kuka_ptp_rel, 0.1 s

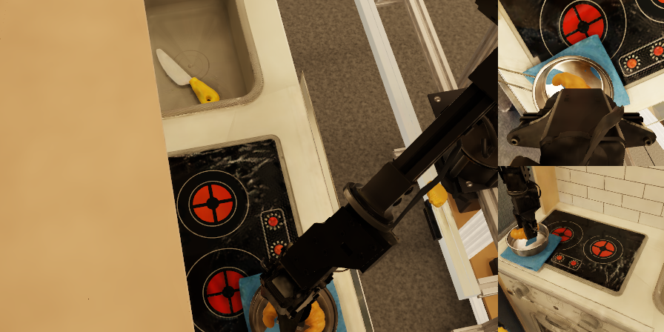R joints 30 14 23 2 52 53, 263 149 60, -1 1 -100, -42 -91 0, 30. Camera 333 262 700, -7 -40 -91, -99 17 0

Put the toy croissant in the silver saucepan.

PTP_REL {A1 -0.03, A2 0.75, A3 0.22, A4 0.03, A5 -1.03, A6 0.00}
GRIP(0.0)
